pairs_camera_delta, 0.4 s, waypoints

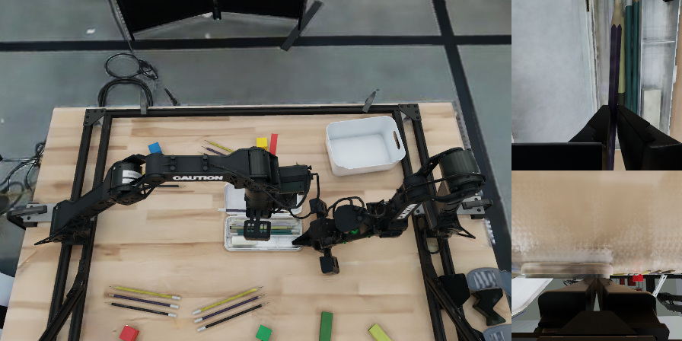R 107 186 1033, -86 30 41, 11 90 -42, 0. L 10 98 990, 5 42 91, -6 91 -42, 5. Camera 1035, -1 -42 -91

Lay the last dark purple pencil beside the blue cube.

R: position x=+2 y=+1 z=+3 rotation rx=+0.2 ry=+1.5 rz=-0.6 | L: position x=-3 y=-23 z=-10 rotation rx=+0.1 ry=+1.6 rz=-0.8 grip=-5
